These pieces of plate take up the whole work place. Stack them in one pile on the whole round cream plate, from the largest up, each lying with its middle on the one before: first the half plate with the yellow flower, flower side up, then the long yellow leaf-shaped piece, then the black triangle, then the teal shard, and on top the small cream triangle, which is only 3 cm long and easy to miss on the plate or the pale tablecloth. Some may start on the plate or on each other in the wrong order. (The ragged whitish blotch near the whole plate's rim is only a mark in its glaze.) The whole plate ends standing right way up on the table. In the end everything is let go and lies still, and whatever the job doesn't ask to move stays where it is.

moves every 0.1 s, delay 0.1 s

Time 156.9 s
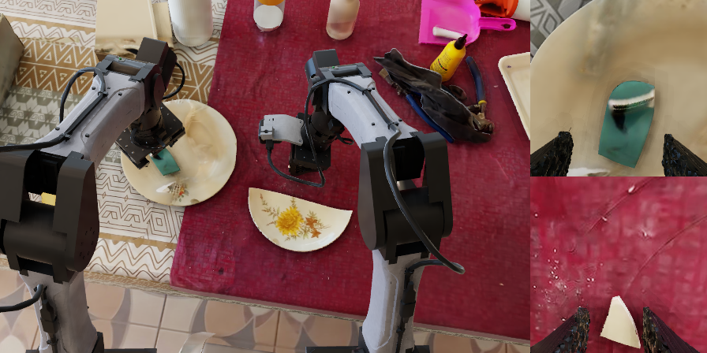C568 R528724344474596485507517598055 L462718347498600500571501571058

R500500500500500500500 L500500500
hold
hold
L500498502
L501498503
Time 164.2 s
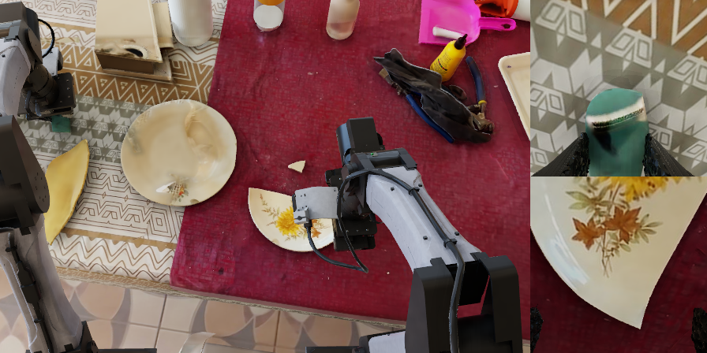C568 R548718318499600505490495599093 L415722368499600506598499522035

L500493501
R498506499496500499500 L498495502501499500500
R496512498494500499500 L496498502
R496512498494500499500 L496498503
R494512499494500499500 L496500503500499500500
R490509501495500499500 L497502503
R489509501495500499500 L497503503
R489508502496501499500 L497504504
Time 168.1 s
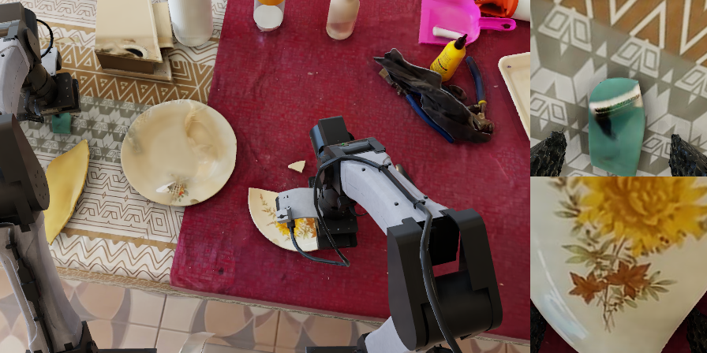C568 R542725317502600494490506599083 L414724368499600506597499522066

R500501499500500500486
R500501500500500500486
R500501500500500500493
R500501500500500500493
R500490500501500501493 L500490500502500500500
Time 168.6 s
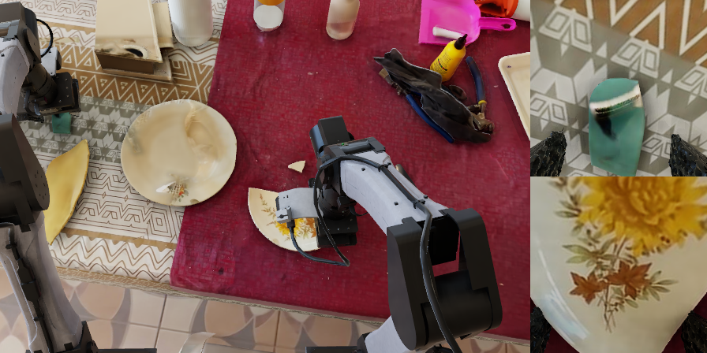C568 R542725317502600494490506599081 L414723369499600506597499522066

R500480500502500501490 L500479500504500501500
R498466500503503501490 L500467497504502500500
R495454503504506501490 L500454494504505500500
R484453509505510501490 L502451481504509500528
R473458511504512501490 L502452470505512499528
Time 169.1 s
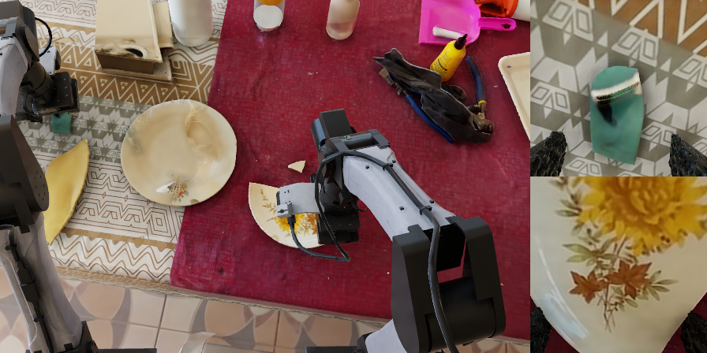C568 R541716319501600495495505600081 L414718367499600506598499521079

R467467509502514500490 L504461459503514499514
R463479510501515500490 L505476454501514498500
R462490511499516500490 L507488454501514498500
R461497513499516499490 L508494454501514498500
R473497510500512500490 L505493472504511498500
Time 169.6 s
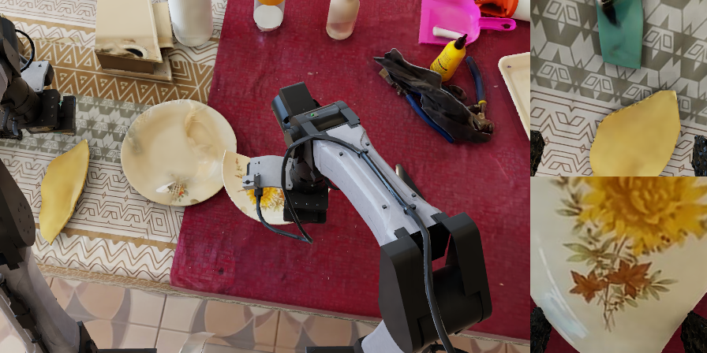C568 R526709324501600496508503600081 L416711347503600502600497509093

R472495512501512500490 L503491477506511499500
R469494514502513501490 L504492474507512499500
R460495519502513501490 L506495462505513498500
R469496513502510501490 L504493474505511499500
R470496512502511501490 L503497481506511499500
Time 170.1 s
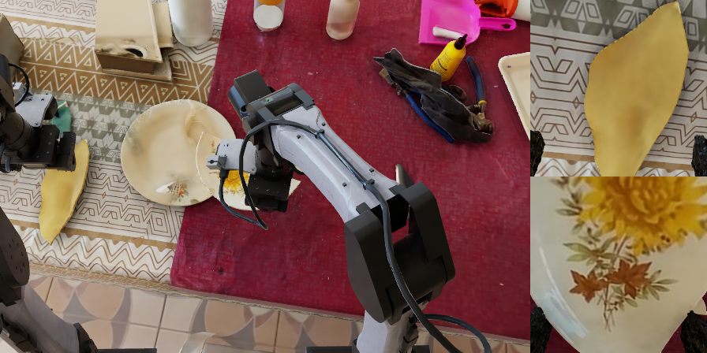C568 R514709328501600497518503598081 L417710335505600502600495500093

R469496513501512500490 L504503483506511499500
R460495518502513501490 L506509475504512498500
R468496514502509501490 L504504484505510498500
R470497511502510501490 L502503496506508499500
R469496512501512500490 L501506503506506500500
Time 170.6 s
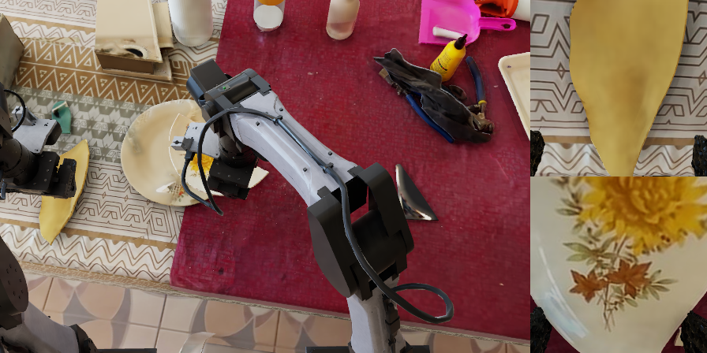C568 R501709334501600498529502596080 L418713327507600501599493491093

R463497517501512500490 L502509502506505500500
R469498513502510500490 L503509501505504499500
R477501508501510500490 L502505501504503499500
R484503505500510500490 L502501503504503499500
R483504509501509500490 L502501501504503499500
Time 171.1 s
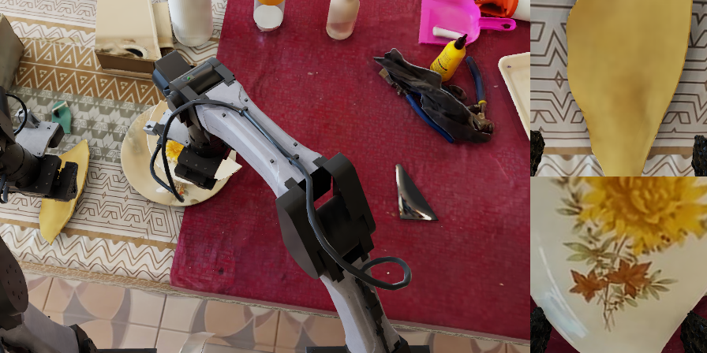C568 R488711338501600498541502591080 L418715327507600503599494489093

R483505508502508500490 L502501501504503499500
R484503506502506500490 L502501501503503499500
R490503504502504501490 L503501500503503499500
R494503504502503501490 L502500499503502500500
R497505505502502501490
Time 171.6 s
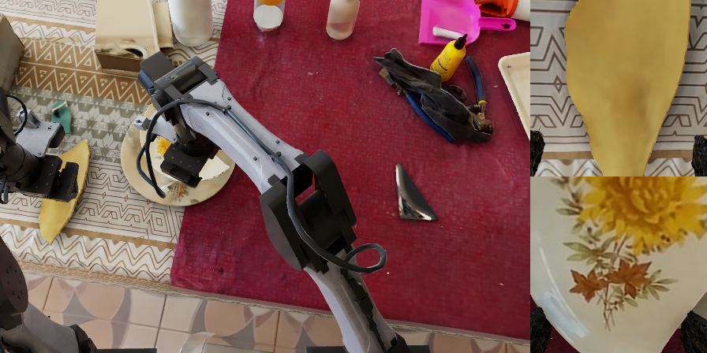C568 R484713339502600497546502589080 L419716327508600504599493487093

R497508505502502501490 L500496501
R497511505 L499495503
R497510505 L500498502
R496509505503501501490
R495506506503501502490
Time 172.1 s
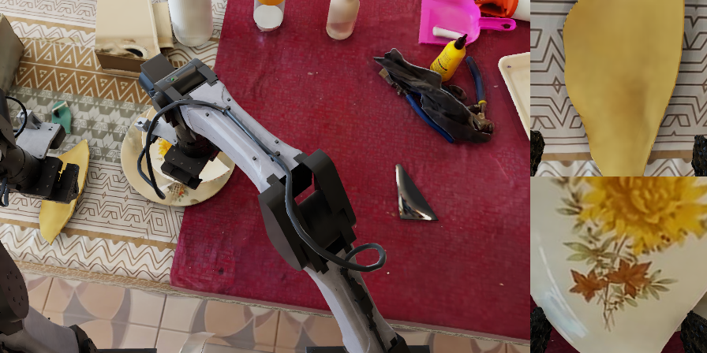C568 R484715339502600496547502588080 L419715327507600506599494486093

R495505507503501502490
R495504506503500502490
R495504506503500502490
R496504505
R498502504
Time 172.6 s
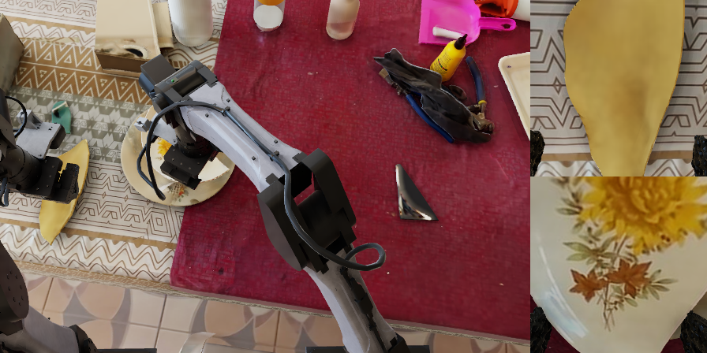C568 R484716340501600498548501588080 L419715327507600506599494486093

R498500503
hold
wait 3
R500506499499500498490 L501508500496500499500
R500513499498500498490 L502517501493500499500
R500514499497500498490 L502522504492500498500
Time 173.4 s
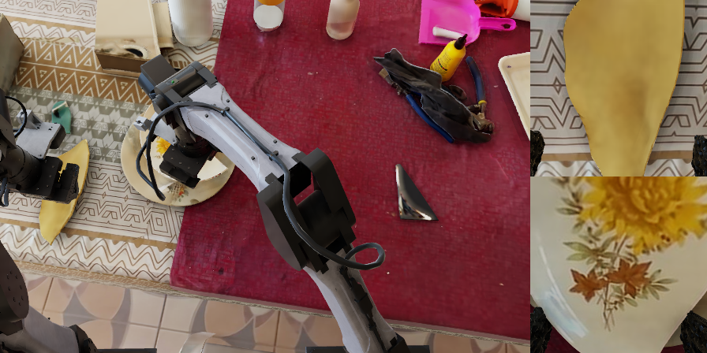C568 R483718340501600498548501588080 L419716327507600506599493486093

R499509500 L501524507491500498500
R498503501 L501519511493500499500
R498498502 L501512511496500500500
R498497502 L501510510497499500500
R498498502 L501509510497499500500
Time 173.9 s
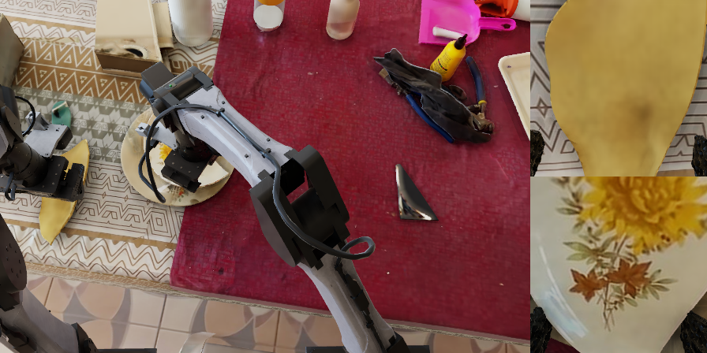C568 R484721340503600496548502588080 L420722329510600499599490486093

R498499502 L501509512497499500500
L501509512497499501500
R499499501 L501508508497499501500
L501509507497499500500
L500509507497499500500
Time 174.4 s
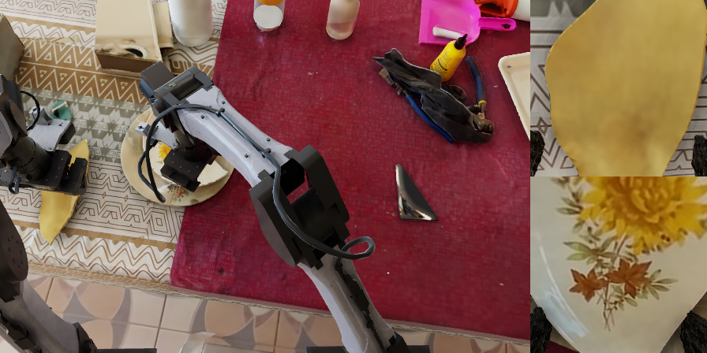C568 R483721340503600496548502588080 L420723332510599499599490487093

L499509506497499500500
L500508505497500501500
L500507504
L500507504
L500507503
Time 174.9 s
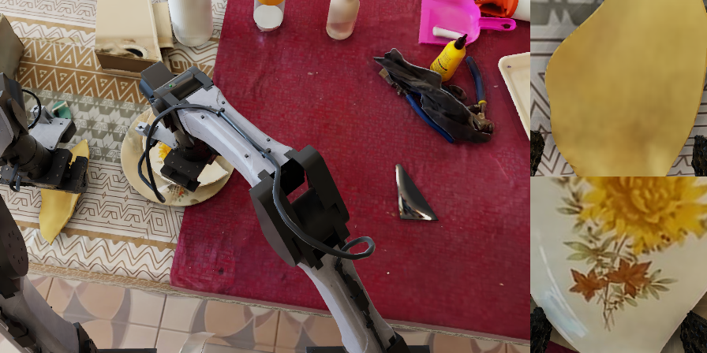C568 R483721340503600496548502588080 L420723333510599499599490486093

L499507503497499500500
L499506501
L499503500
hold
L500501498
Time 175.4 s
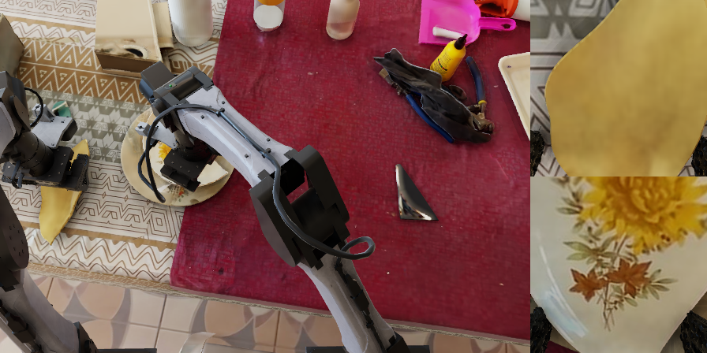C568 R483721340503600496548502588080 L420725334510599497599489487093

L500501497
L500501497
L500501497
L500501497
L500501497
L501501497
L501501497
R500499500500500499515 L501502497
R500500499499500499515 L501504497
R501501499499500499511 L501504498498500500494
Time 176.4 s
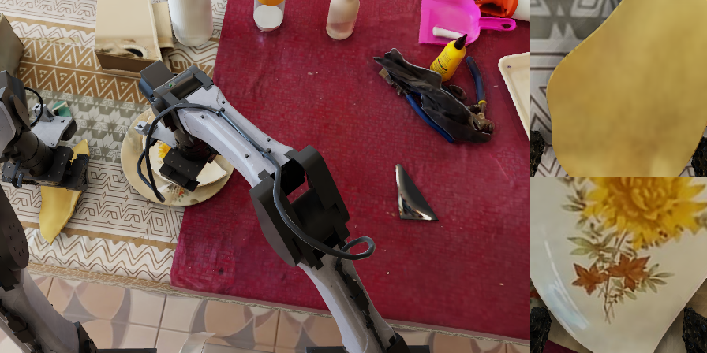C568 R482720342501600498548501588093 L420725334510599497599490487093

R504505496498500498500 L501504498498500500494
R505506494497500497500 L501503498498500500488
R505506494497500497500 L502503497499500499488
R504505495498500498500 L503503498499500499488
R503503496 L503502498499500498488
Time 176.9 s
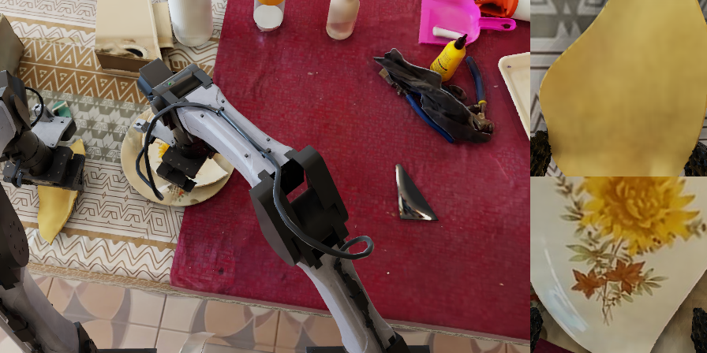C568 R482721341502600497548502588093 L419725334508600496599491487082

R503501497 L503502498499500498494
R502500498 L503502498499500498494
R503488498501500501500 L503492498500500499494
R504476498503500502500 L503482498501500499504
R507465497504502503500 L503470498502498499500
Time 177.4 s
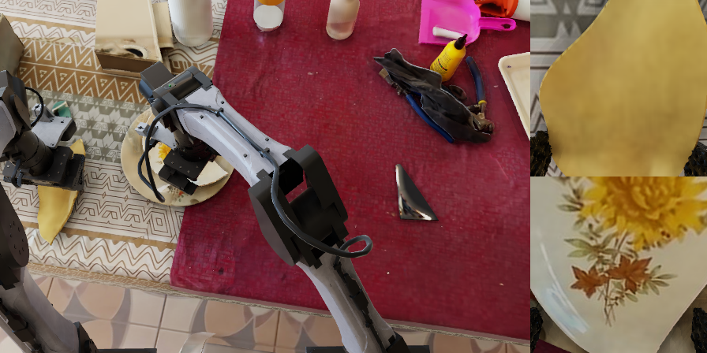C568 R484722340504600495548503588093 L419725334509600496599491487082

R508452498506504504500 L503459499503495500500
R520450499507508504494 L506451506506490501500
R532455500507511504494 L510444513509486503500
R542464499506513503488 L513443515510484504500
R547473505507514504488 L520451516510482504500
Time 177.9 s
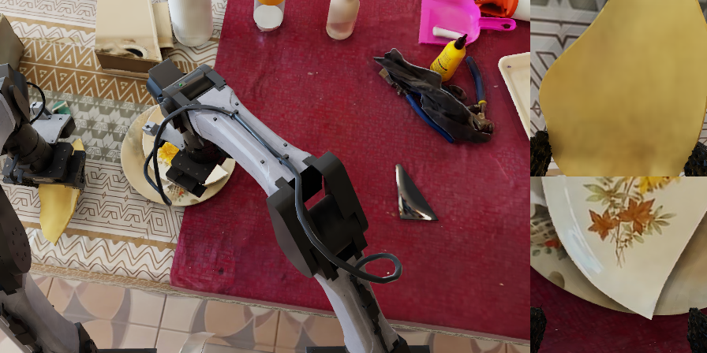C568 R492712335503600495553502585084 L423717333509599493600490498082

R545480509509514504488 L525460516509481503500
R542483510511513505494 L529466516509481503500
R527483513511509505500 L519469516509484503500
R527483515512509505500 L521470518511483503500
R531484515512509505500 L525471521512482504500
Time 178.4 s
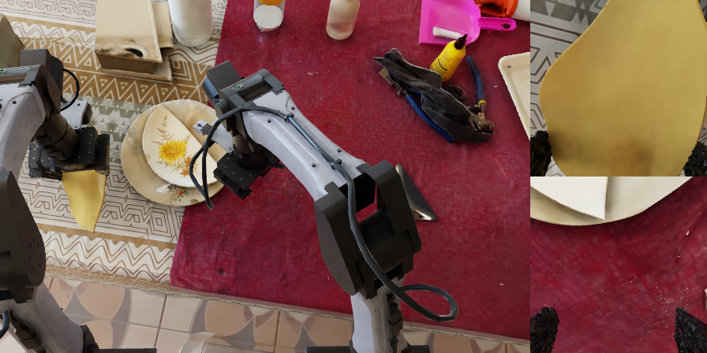C568 R508711333503600495564501577073 L435713335508599492599493515082

R540486511511511505500 L531472524512481504500
R531484513511509505500 L525472524513485503500
R530484514512508504500 L523473526513484503500
R531485513512507504500 L524476527513482504500
R539487509511508504500 L530477529513480504500
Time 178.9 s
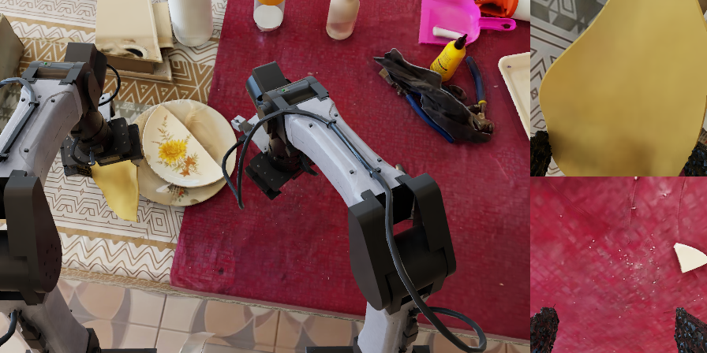C568 R521711332502600497573501568073 L447711338507600494596495529082

R533486512511506503500 L525480526512485503500
R532485513512506503500 L523484526511484503500
R533487512512505503500 L523488527511482503500
R540488509511506503500 L528489530511480503500
R533487511511505503500 L523488527511484502500
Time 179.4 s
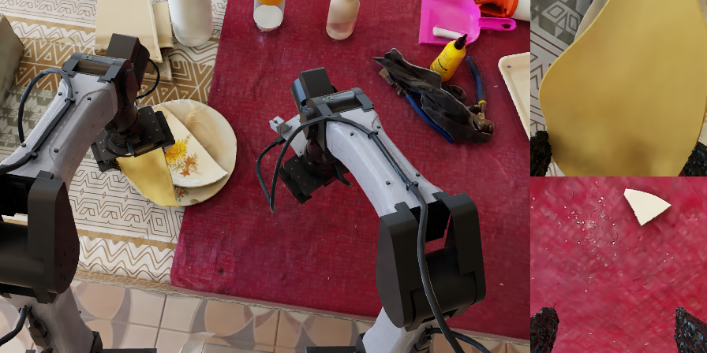C568 R538711331501600500582500558073 L461710342504600498588498547082

R532487511511505503500 L519491527512484502500
R534487510511505502500 L514494526512484502500
R541488508511506502500 L515497528513483502500
R533487510511505502500 L512495528513487501500
R532488510511504503500 L508495527513491500500
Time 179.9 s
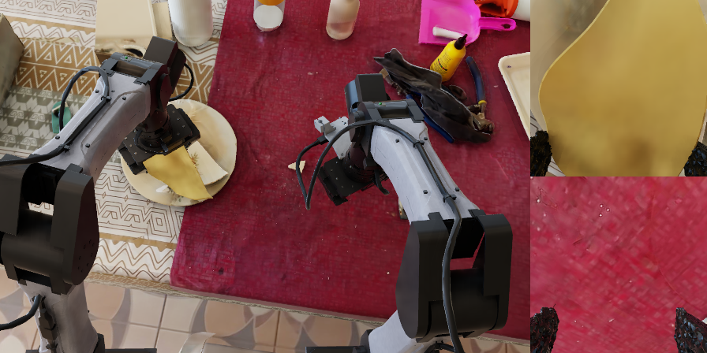C568 R553711330500600502588499547073 L469714344502600498580500560082

R534488510511504503500 L501495526513493500500
R541489508511505503500 L499498524512495501500
R533488509511504502500 L497498521511497501500
R531490509511503502500 L496497518510498501500
R533491509512504502500 L495495516509498501500
